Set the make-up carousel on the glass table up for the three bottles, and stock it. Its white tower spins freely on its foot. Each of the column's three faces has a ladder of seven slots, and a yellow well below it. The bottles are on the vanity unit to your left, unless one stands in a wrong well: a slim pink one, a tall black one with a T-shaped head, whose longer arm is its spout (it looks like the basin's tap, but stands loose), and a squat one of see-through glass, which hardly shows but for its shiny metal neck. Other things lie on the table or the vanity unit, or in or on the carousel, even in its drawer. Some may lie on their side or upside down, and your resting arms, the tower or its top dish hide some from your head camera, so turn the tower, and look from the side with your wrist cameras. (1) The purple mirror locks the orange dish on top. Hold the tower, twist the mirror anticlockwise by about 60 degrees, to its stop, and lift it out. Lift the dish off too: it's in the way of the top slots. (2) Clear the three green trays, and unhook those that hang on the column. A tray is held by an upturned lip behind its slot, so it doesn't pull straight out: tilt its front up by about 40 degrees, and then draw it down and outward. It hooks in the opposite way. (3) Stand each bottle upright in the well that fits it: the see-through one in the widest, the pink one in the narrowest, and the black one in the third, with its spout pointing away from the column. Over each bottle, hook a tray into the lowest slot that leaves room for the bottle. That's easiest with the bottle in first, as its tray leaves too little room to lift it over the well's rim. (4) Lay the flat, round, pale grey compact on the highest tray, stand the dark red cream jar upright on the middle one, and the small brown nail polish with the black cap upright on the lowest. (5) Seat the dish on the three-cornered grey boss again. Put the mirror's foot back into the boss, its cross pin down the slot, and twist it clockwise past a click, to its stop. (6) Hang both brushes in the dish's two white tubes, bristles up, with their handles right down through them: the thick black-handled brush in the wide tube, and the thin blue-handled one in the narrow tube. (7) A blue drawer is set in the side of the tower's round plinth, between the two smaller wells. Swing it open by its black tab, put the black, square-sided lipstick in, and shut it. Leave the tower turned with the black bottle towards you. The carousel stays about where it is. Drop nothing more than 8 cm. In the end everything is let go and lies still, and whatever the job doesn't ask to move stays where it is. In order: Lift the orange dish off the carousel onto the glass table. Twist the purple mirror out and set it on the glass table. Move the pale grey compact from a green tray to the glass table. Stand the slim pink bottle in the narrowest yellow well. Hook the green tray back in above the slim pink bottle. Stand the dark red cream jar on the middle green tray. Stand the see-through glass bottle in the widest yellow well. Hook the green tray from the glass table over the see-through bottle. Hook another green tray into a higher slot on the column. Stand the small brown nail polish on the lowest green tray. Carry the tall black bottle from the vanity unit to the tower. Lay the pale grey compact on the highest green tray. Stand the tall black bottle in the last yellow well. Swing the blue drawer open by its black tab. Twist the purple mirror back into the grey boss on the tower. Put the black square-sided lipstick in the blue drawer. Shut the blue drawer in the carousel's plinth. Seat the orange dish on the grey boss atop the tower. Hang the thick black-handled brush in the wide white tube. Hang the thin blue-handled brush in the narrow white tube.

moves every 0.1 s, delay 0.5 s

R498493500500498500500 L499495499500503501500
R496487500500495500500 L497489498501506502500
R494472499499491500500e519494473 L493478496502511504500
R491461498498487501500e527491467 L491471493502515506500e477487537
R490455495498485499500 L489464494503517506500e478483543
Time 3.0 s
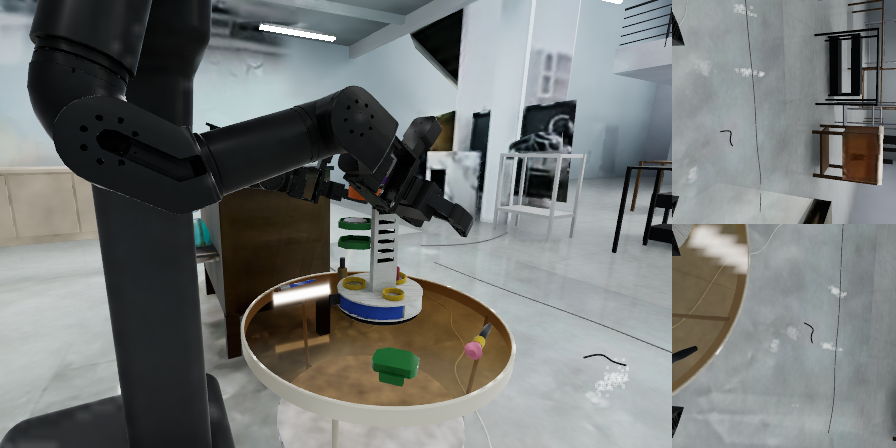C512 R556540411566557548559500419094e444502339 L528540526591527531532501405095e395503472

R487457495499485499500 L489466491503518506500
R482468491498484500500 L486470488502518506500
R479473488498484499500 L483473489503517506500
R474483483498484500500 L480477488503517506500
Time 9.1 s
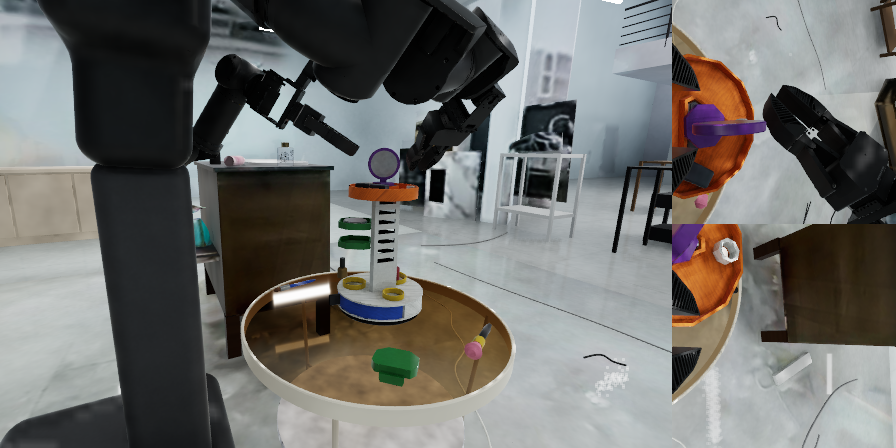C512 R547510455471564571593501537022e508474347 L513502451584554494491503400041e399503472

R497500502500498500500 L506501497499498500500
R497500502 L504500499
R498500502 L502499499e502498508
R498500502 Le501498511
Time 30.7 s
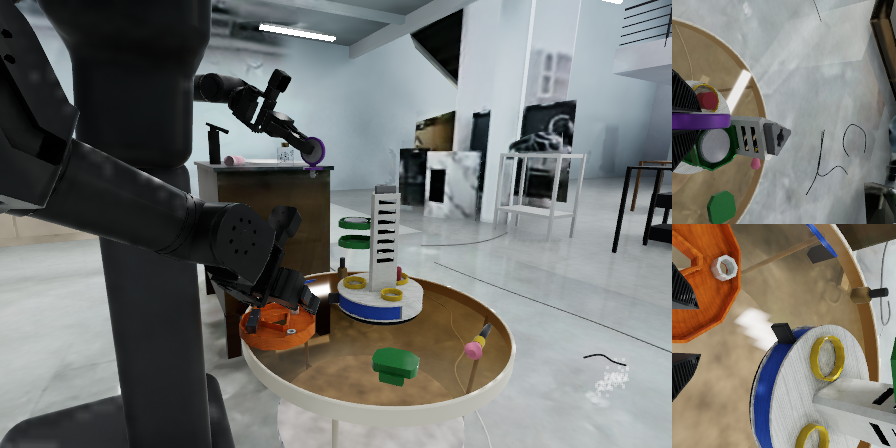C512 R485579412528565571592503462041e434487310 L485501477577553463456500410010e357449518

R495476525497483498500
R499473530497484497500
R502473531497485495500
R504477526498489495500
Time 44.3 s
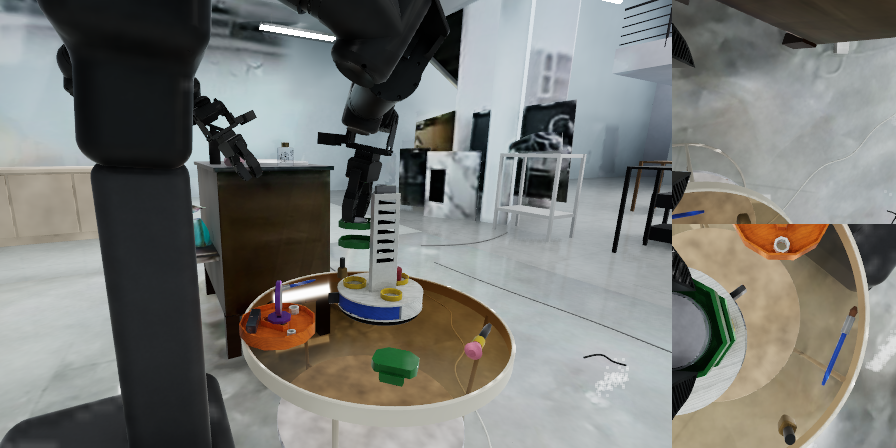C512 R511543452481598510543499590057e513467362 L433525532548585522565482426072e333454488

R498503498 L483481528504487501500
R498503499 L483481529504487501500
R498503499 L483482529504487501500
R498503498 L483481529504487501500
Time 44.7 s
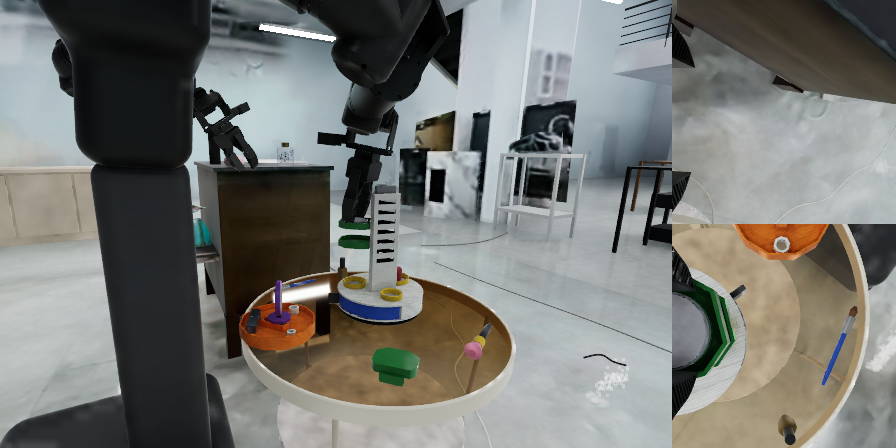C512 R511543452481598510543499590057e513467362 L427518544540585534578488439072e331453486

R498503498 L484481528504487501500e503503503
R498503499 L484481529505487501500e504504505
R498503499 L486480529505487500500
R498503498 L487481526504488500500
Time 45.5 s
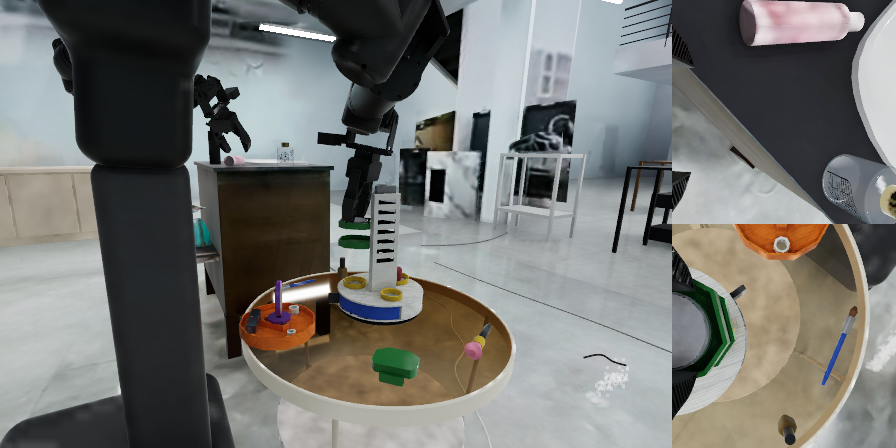C512 R511543452481598510543499590057e513467362 L412504566519581556596497471072e332453487

R498503498 L495492512502495500500
R498503499 L497493509501496500500
R498503499 L496494508501497500500
R498503498 L497494507501497499500
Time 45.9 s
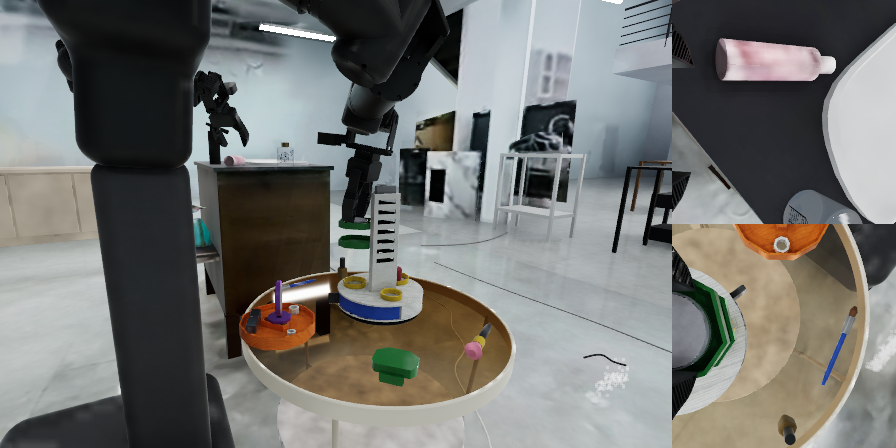C512 R511543452481598510543499590057e513467362 L408499573512579560598499482072e333452490

R498503498 L497495507501497499500
R498503499 L498495507501497500500
R498503499 L498495506e499492504
R498503498 L500497504e499493502
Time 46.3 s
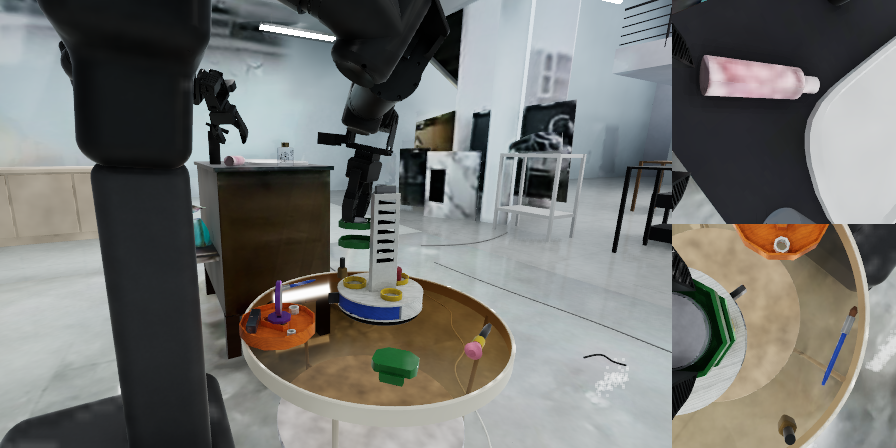C512 R511543452481598510543499590057e513467362 L405496577507578562599500488072e333452491

R498503498 L499499502
R498503499
R498503499
R498503499
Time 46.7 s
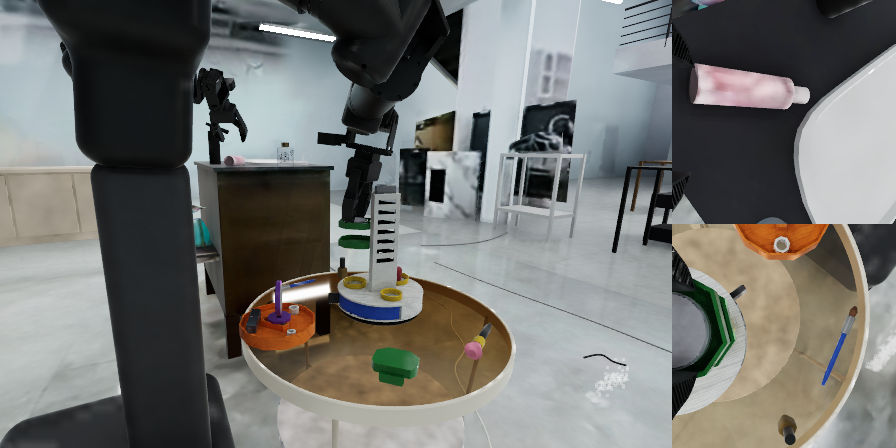C512 R511543452481598510543499590057e513467362 L404495579505577563600500492072e334452492

R498503498
R498503498
R498502499
R498498499 L499504506498500501500
R498493499 L497507512495500503500
R497486498500498501490 L493511522490500504500
R497479497 L490513530487500504500
R498481498501498500490 L490510528490500504500
R486484493502491501490 L492508528489498505500
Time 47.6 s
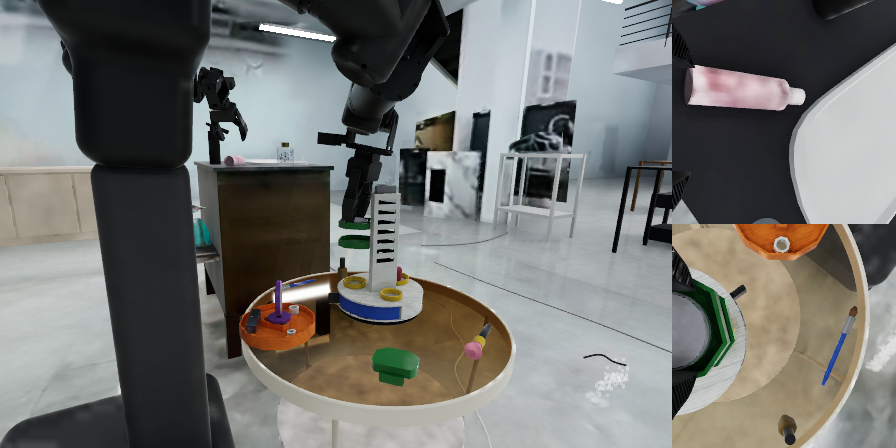C512 R511543452481598509544500590057e513467362 L404494581505577563600500493072e334450494

R476486486502485501490 L493508530486498505500
R479489487501488501490 L494504527490498504500
R478491485501487501490 L494503523490498507500
R475491481502484501490 L498504523486499510500
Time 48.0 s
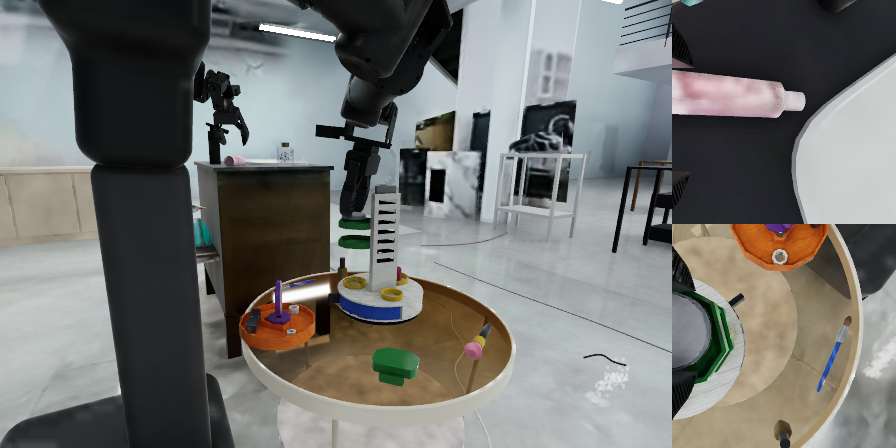C512 R509538451480598508542501591057e514465361 L402499589502586552600504491072e340444504

R482494485501489501490 L500502517491499507500
R488501482501491500490 L496503512494498505500
R488506475502489500490 L494504509494499505500
R491515470501490499490 L500501507497500503500
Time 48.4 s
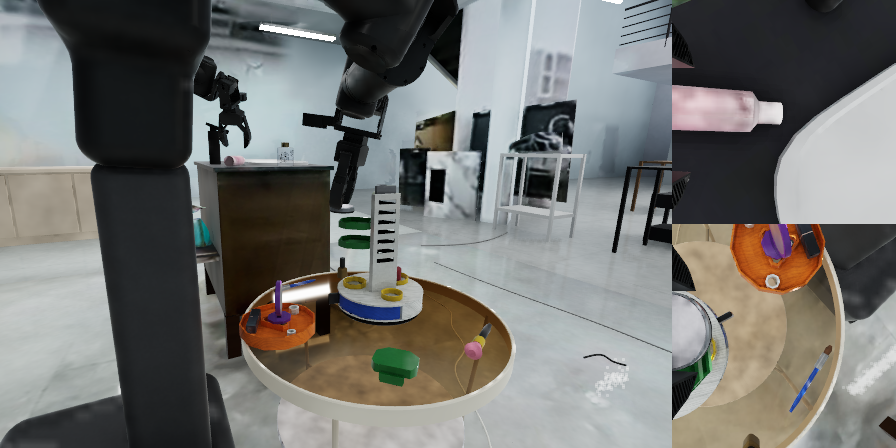C512 R501534446477597507526500597057e515463356 L400501599495593537599508492072e353436517

R496521471501493499490 L496501502
R499519476501495499490 L496501500
R502520477500496499490 L497501500
R504523478501496499490 L498501500
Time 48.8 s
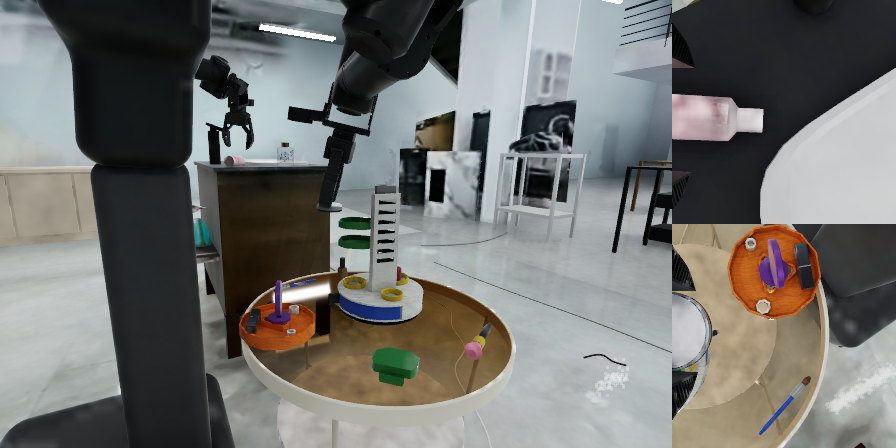C512 R494533439476597505509498600057e516462350 L400502606487596524598516491072e369431527

R506527475500497499490
R507528476500498499490
R507529478500498499490
R508529478499498499490
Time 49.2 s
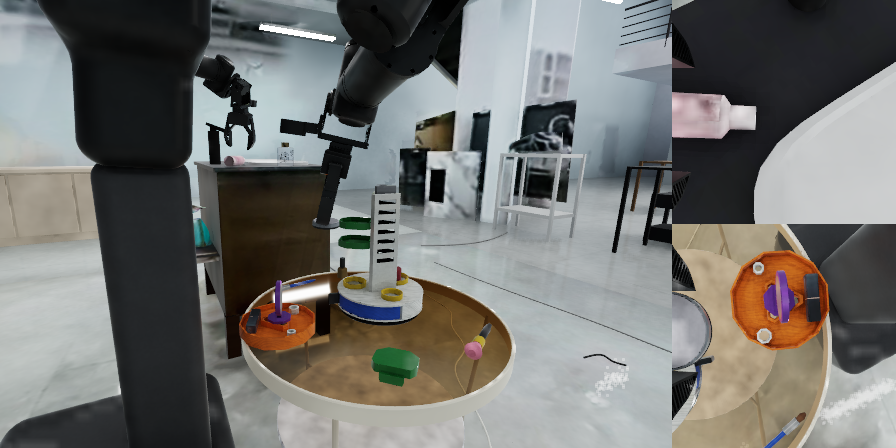C512 R493539429477597504500496600057e515462342 L400502607486596523598517491072e375429529

R509530480498498500490
R510532482498498500490
R511532483499498499490
R509532485499498500490
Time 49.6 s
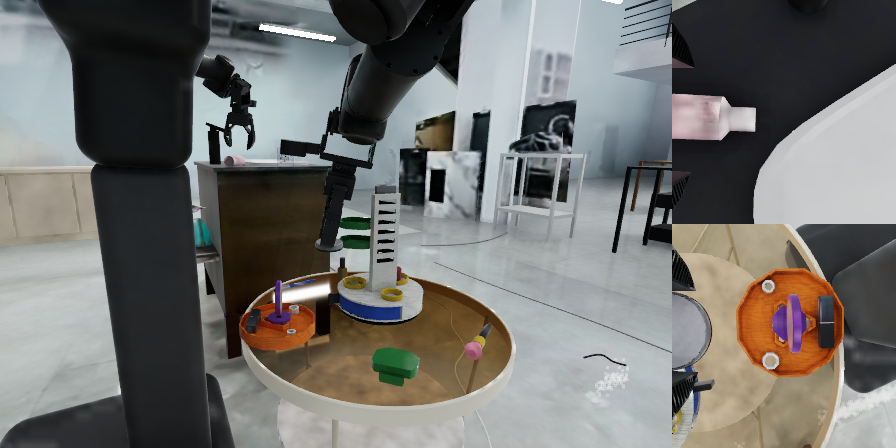C512 R496550420479598504495494600057e513463335 L400502607485596523598517491072e375429529

R510533486498498500490
R510533487498498500490
R510533487498498500490
R510531487498498500490
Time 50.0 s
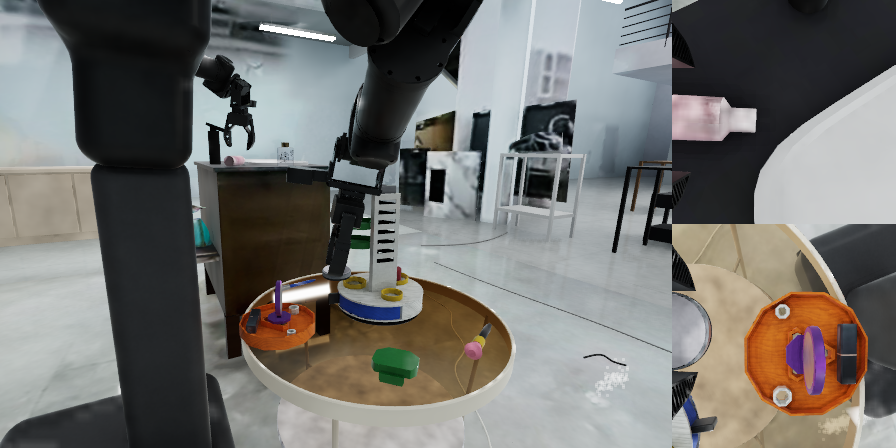C512 R500562412479598502492496600057e512464334 L400502607485596523598517491072e375429529

R508527489e494513510
R506520492498499500490e494511507
R503516496
R502514501
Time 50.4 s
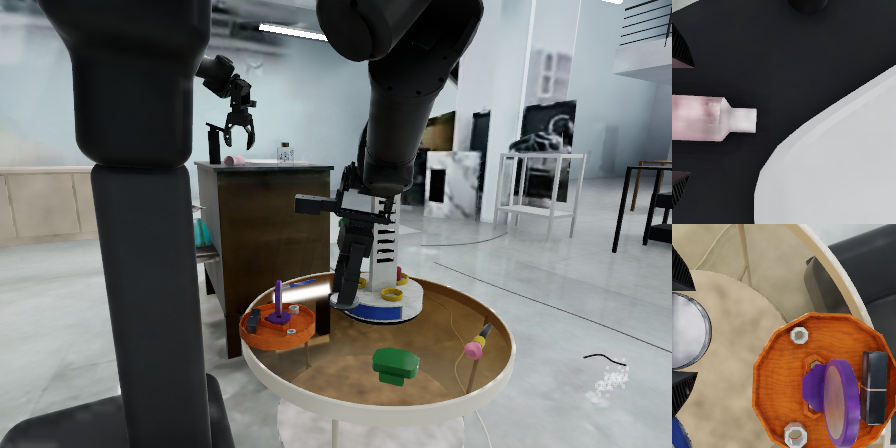C512 R504575407479598500488497599057e510467337 L400502607485596523598517491072e375429529

R501513500
R500511499
R500509499
R500507499
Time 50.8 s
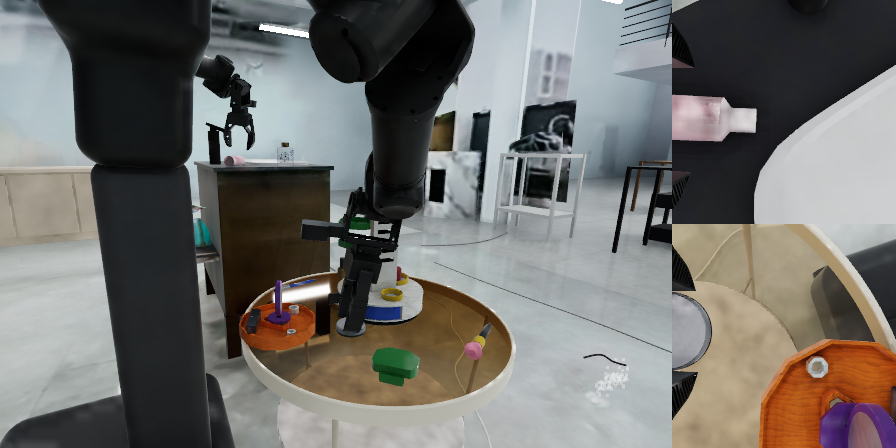C512 R507585402479598497486500599057e509471340 L400502607485596523598517491072e375429529

R499507500
R499507501
R498508501
R499505500
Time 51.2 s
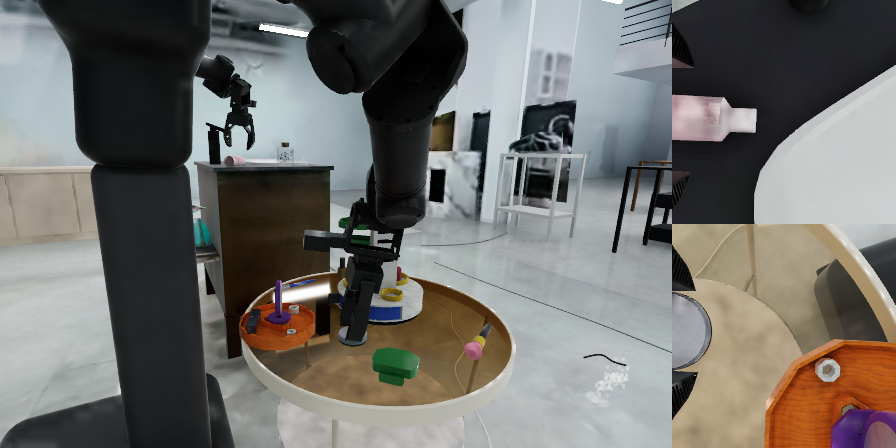C512 R508590402480598497487500599057e508473343 L400502607485596523598517491072e375429529

R499503500
hold
hold
hold
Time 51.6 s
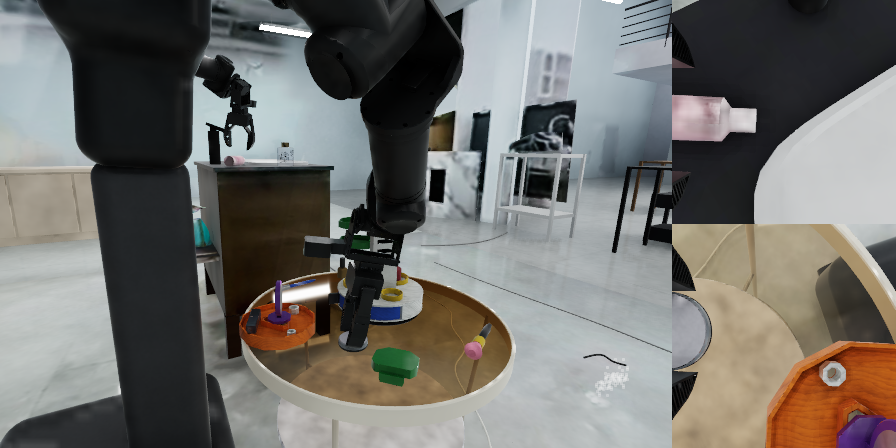C512 R508593402480598497487500599057e507475345 L400502607485596523598517491072e375429529

hold
hold
hold
hold
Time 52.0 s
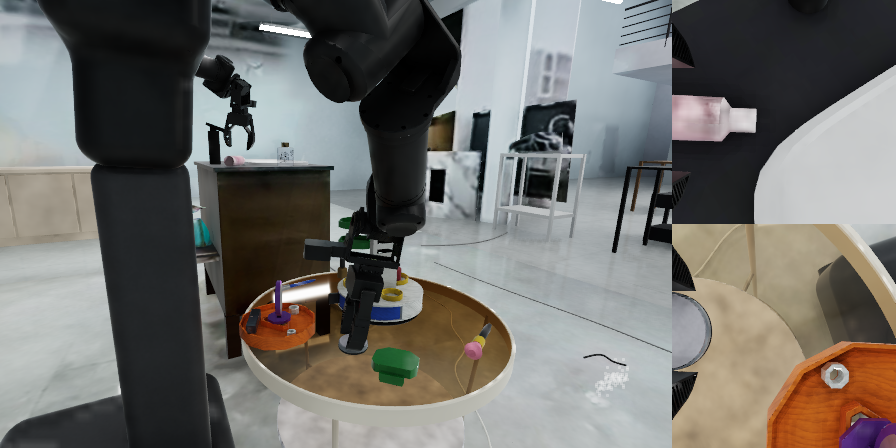C512 R507594402479598497487500599057e507475346 L400502607485596523598517491072e375429529

R500499500500500500522 L499504501
R500499500500500500522 L499508502
R501496500500500500518 L497518504
R502492500500500500507 L496524505
R503493500 L495516503
R505488501 L497510502
R505484501 L499508503
R506482502 L498508502
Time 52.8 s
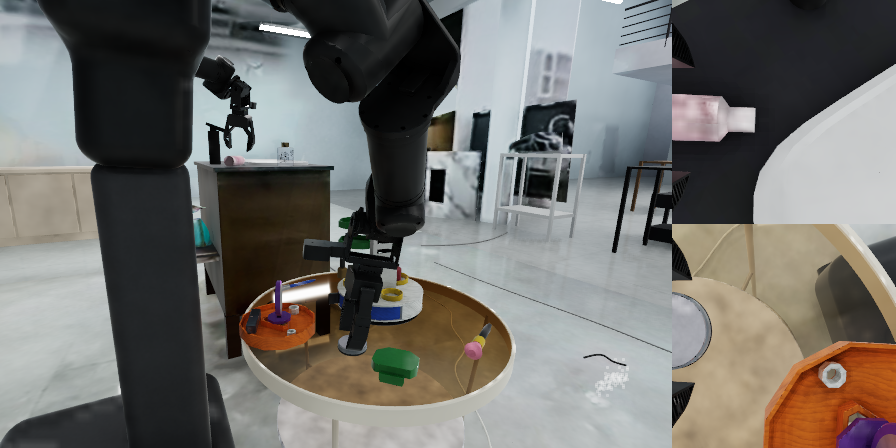C512 R507594402479598497486500599073e507475346 L400505607486596523598517490072e375430529

R505485502 L498506502
R505488501 L499505502
R504493501 L499503502
R504494501 L499502501
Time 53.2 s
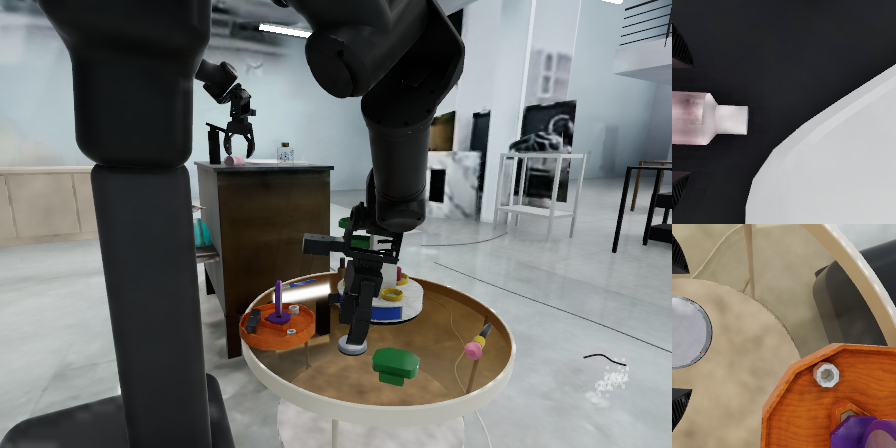C512 R507590402479598497486500599077e508474344 L399511609485596523598517490072e377430529

R503493500 L499501501
R504491500 L500502501
R504491501 L500502501
R504492501
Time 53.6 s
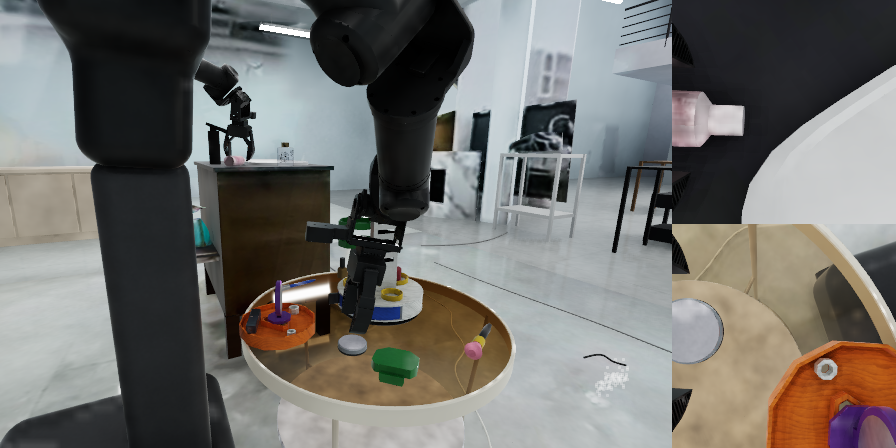C512 R508586402479598497486500599077e509471341 L398513609485596523598517490072e378431530

R503495501 L500500501500500500460
R503498500 L500500501500500500460
R502498500 L500500501500500500461
R502498500 L499500500500500500479
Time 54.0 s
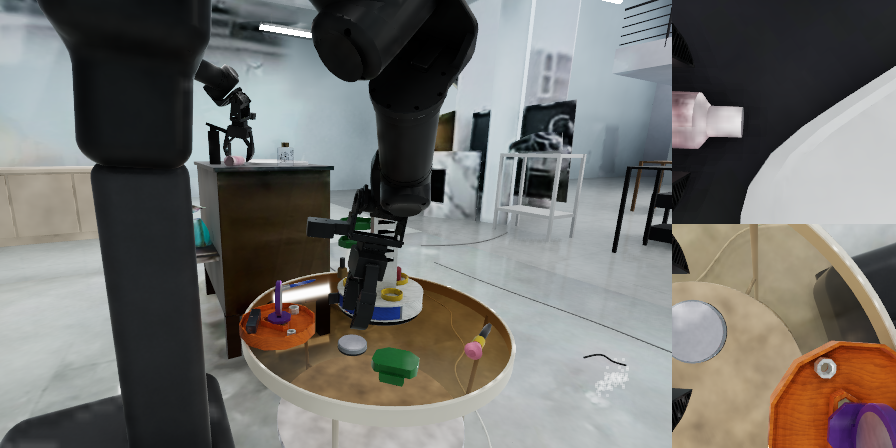C512 R509583402479598497486500599077e509470340 L398514609485596523598517490072e379431530

R502499500 L500500500500500500488
R503499500 L500500500500500500488
R503499500 L499500500500500500488
R502499500
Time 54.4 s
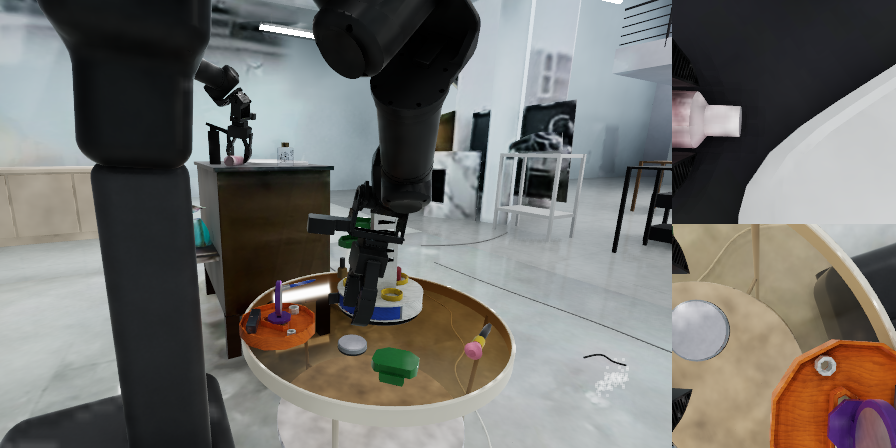C512 R509582402479598497486500599077e510470340 L398514610485596523598517490043e379431530

R502498500
R502498500
R502499500
R502499500
R502499500
R503499500
R502499500
R502499500
R502499500
R502499500
R502499500
R502499500
R502499500
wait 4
R495494503500502502487 L500495500
R490489506500505504488 L500491500
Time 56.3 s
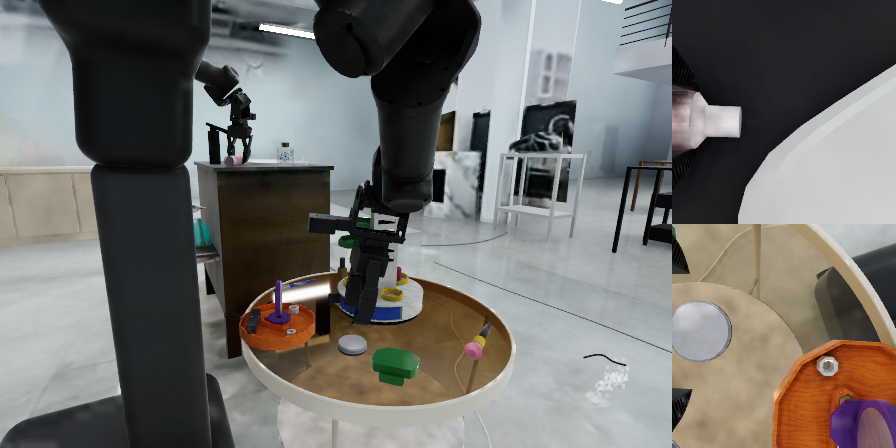C512 R510582402479598497486500599077e510470340 L398514610485596523598517490039e379431530

R480479512500509508490 L507482497501501497490
R471472515499512511500 L513476492502502495490
R471472516500511510500 L521479484503504492490
R475476514500509509500 L529484478504505489490
R477478512500509509500 L530487476504505489490
R479478513500509509500 L529488475504506489490
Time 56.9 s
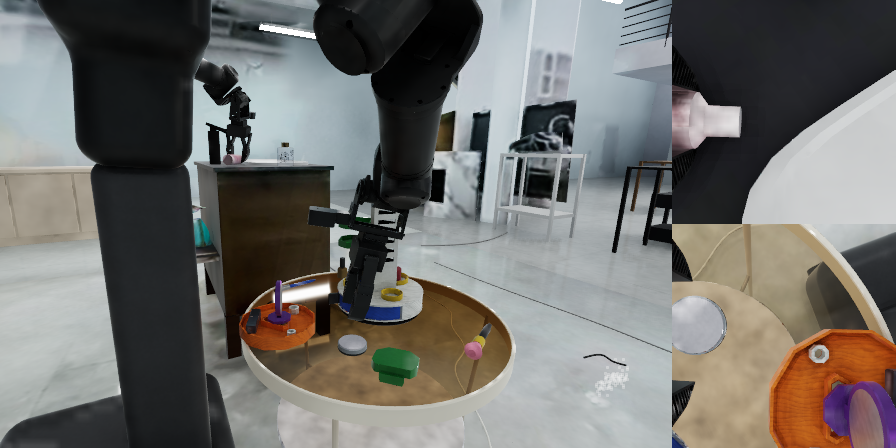C512 R507578404475597498492500600067e510469339 L397512609485596522598518490039e377431529

R479478513500509509500 L529488474504506489490
R480479513500509508500 L527489475504506489490
R482478514499509508500 L527491474505506489490
R484477516499509509500 L526492472505507489490
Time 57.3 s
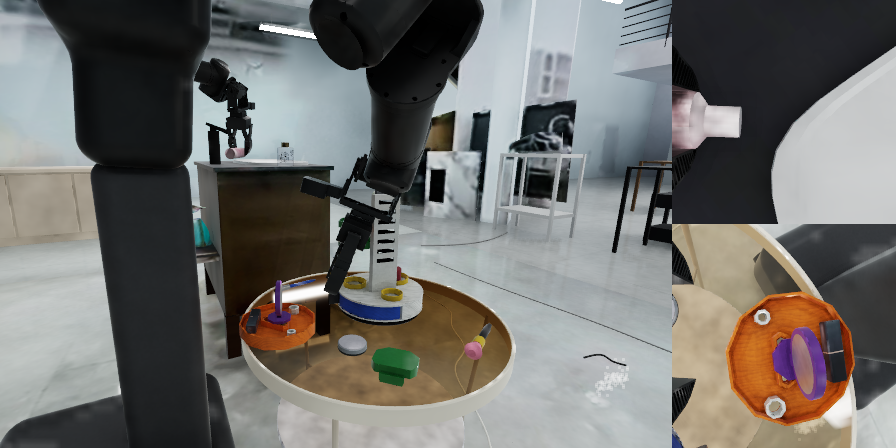C512 R497567410461592502508501600065e509469335 L404506602495596526599509486039e364432524

R486478517500509508500 L525494471504507490490
R488480517500509508500 L524497471505507490490e482521480
R489479519500509508500 L523499470505507489490e482524477
R492479520500509508500 L524499469505507489490
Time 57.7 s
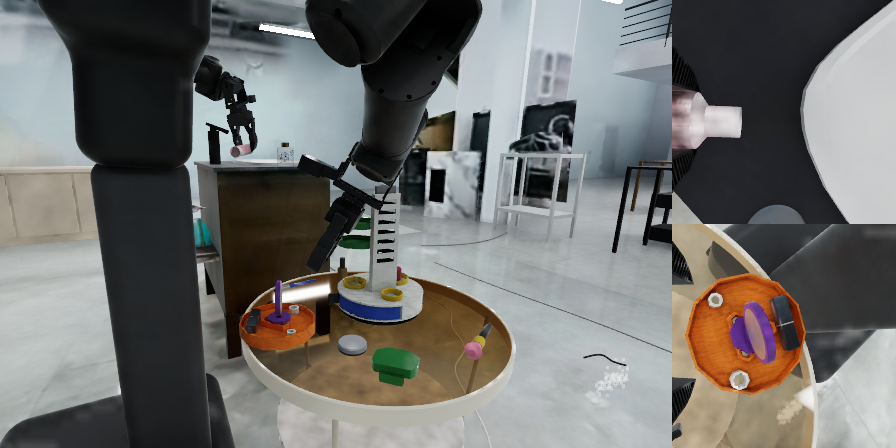C512 R489558415451587508522503598065e509468333 L414502592511594532597496478039e352436517

R493478522500508509500e497507505 L524498470505507489490
R495479523500509509500e497508506 L523500468505508489490
R496479524500509508500 L522500469505508490490
R499479524500509508500 L522500469505507490490
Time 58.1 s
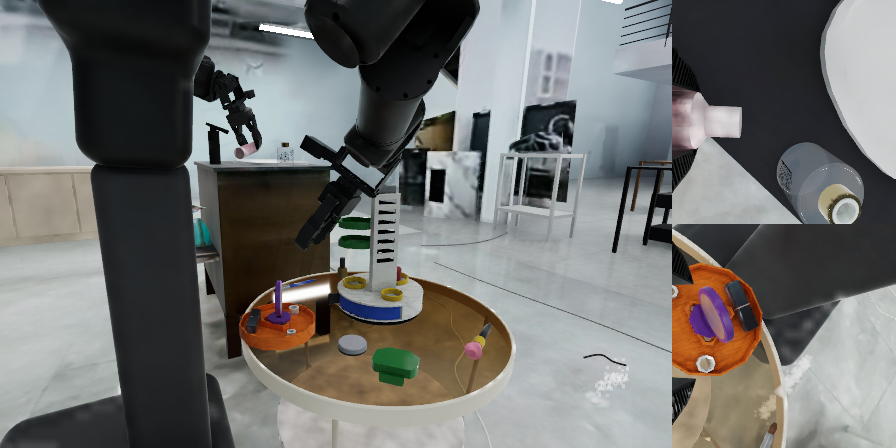C512 R485550422443581514535508594065e509469333 L423502580527589536593485468039e344443509

R501478526501509508500 L523499468505507489490
R504480526500510508500 L522500468504508490490
R504480526500510508500 L522499468504508490490
R504479527500509508500 L522499469505507489490e498524471
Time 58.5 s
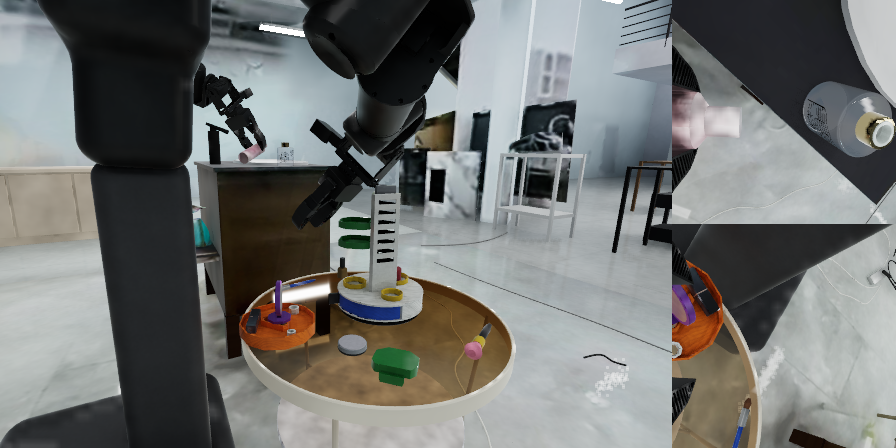C512 R483541430435573522545514588065e508470335 L431502568543582538587475457039e338451499

R504479527500509508500 L521500468505507489490e499524469
R505480527500509508500 L522499468504507490490
R505480526500509508500 L521499468504507490490
R505480526500509508500 L521499468504507490490
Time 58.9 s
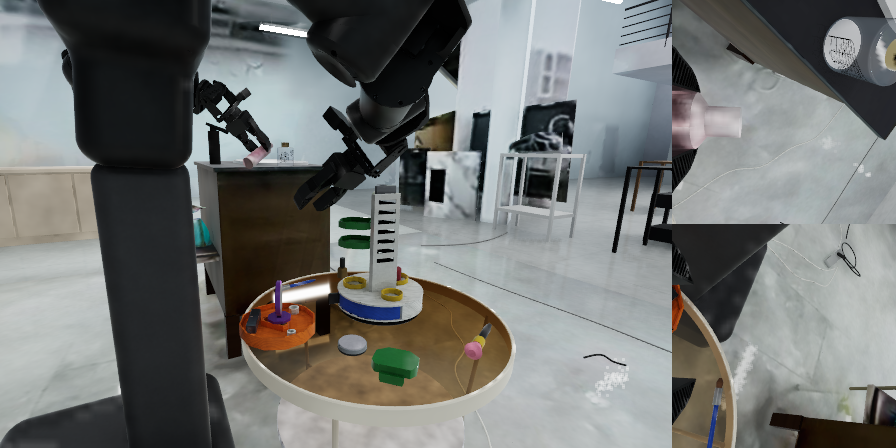C512 R483532440431565531555520581065e508471339 L439503555557572538577467446039e335459488

R503485520500507506500 L520500467504507490490
R502490514500505503500 L520499466504507490490
R501492510500504503500 L519500466504507491490
R500495506 L519501466504507491490
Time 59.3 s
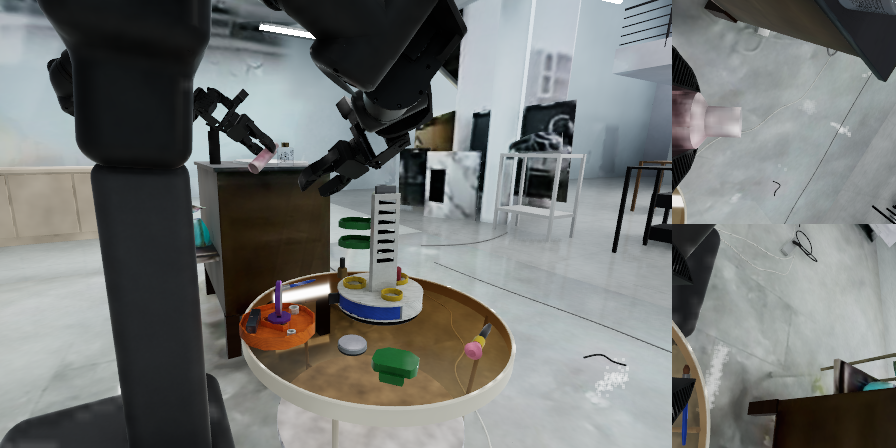C512 R485524450428557540562528573065e509472344 L446504543570561537567462436039e334467476

R500499503 L518501465503507491490
L517501465503507492490
R498501501 L517501466503507492490
R498500501 L517501465503507492490e496495495
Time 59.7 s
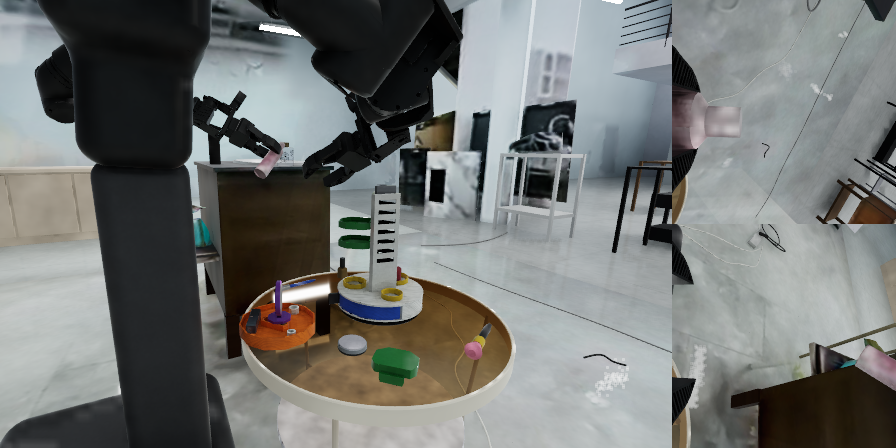C512 R486518457428552547567533567065e509473347 L454505530581549533555459427039e334471465

R498500501 L516502466503507492490e495493500
L516504464503508492490
L516503464503507492490
L516502466503506492490
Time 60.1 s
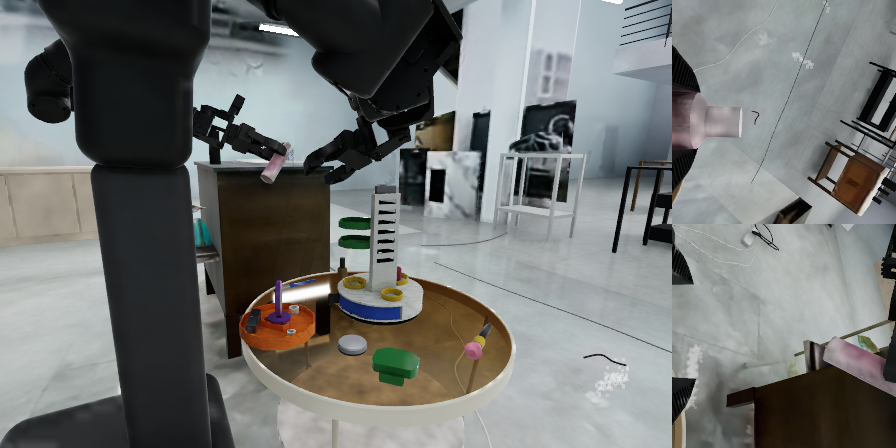C512 R487517458428551548567533566065e509473348 L461505517589537527542459419039e335473456

L516501467503507492490e502504507
L517501466503507492490e503505512
L516502466504507493490
L516501466503507492490
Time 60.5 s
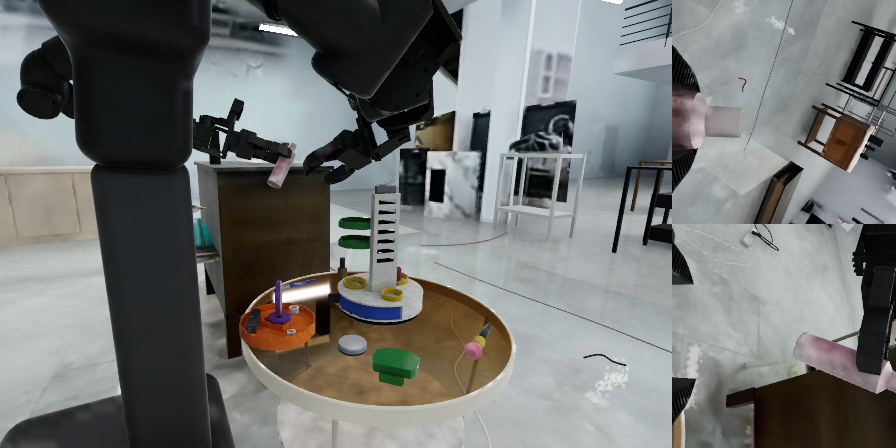C512 R486517458428551548567533566065e509473348 L467507504594526520529460413039e334472454

L516500467503507492490
L515500470503506492490e510512508
L510499481502504495490e506507512
L508500484502503496490
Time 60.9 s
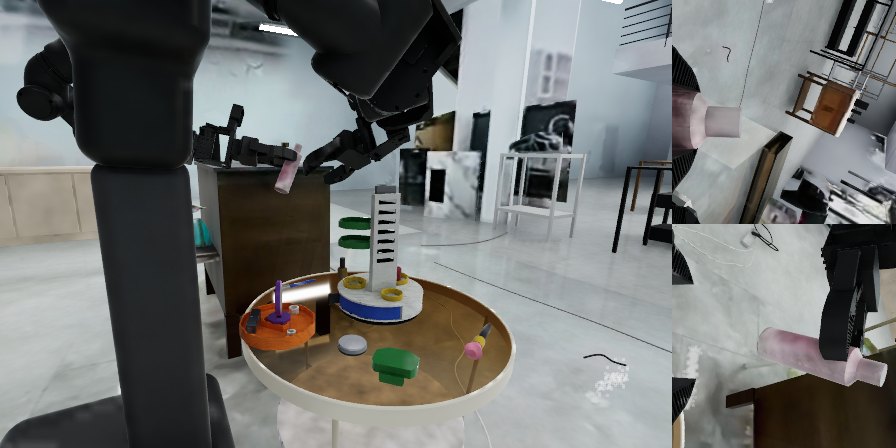C512 R486517459428551547567533566065e509473348 L474508490598516512517462409039e336475454

L508499485502503496490
L508499485502503496490e507507507
L507498489502503496490e506506510
L505499491501502497490
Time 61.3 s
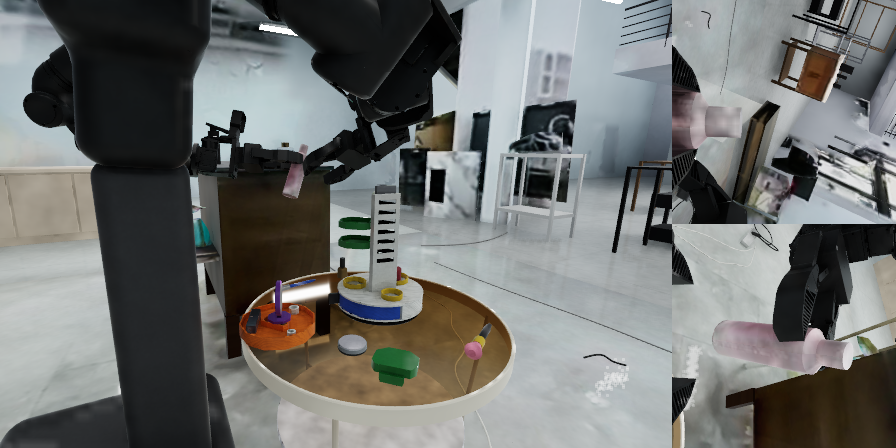C512 R486517459428551547567533566065e509473348 L479508478600506504505465406039e340479454

L504498493501502498490
L504498493501502497490
L504498494501501497490
L504499494501501498490e503503507
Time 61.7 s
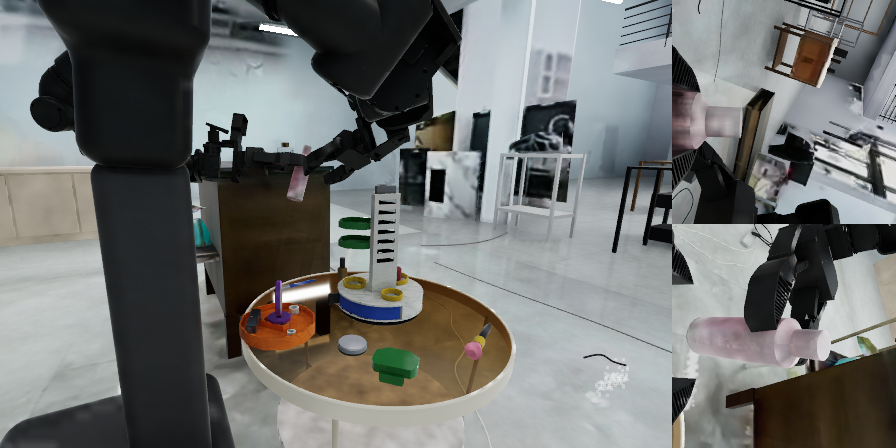C512 R486517459428551548567533566065e509473348 L482509472600502500501468405039e341481455

L503497495e503502509
L502497497
L501497499
L501497501
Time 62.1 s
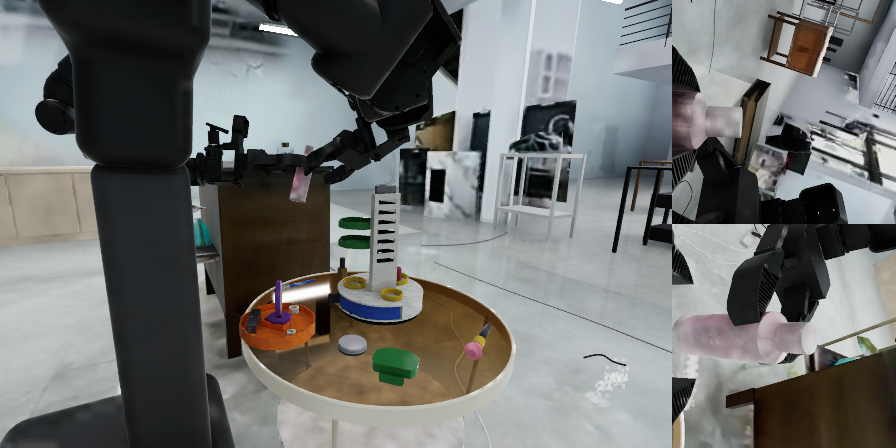C512 R486517459428551548567533566065e509473348 L484509468600499497497470405038e343483457

L500497502
L500497501
L500498501
L500498501
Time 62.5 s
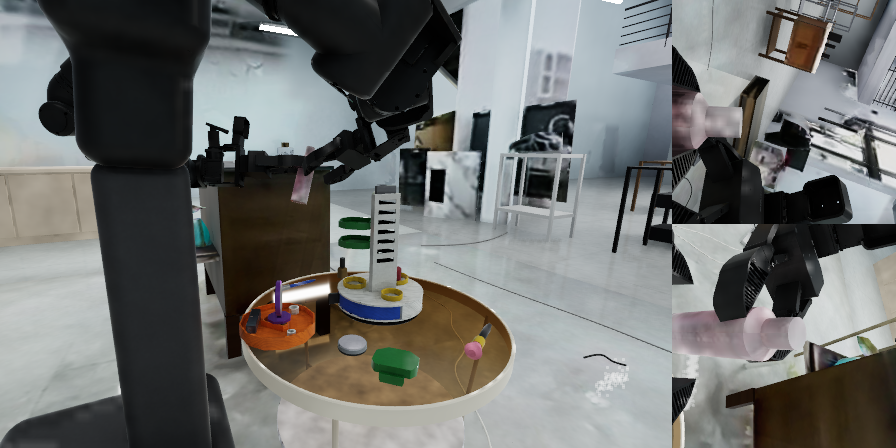C512 R486517459428551548567533566065e509473348 L485510466600498496496470405038e344484458

L500498501
L500497501
L500497502
L500498501
L500498501
L500498501
L500498501
L500498501
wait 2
R497503502
R495506504
R490509507501499500500
R488511508
R488511508
R492507505
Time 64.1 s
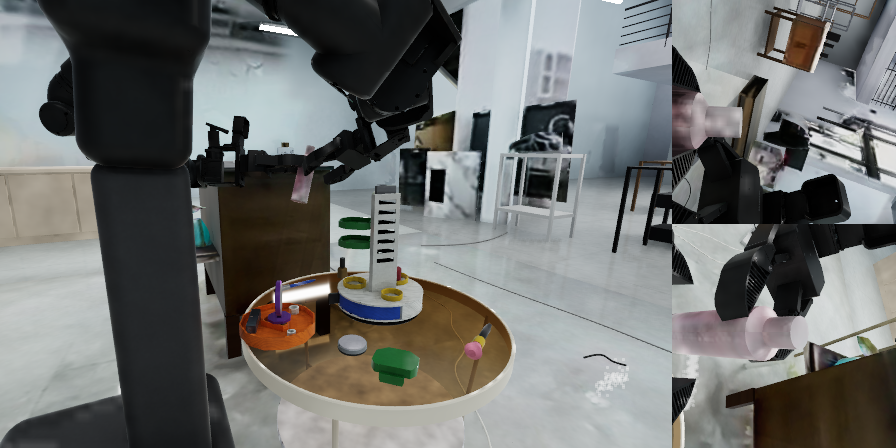C512 R486518459428551548567533566065e508474348 L485509466600497496495470405038e344484458

R493505504
R494505503
R493505503
R494505503
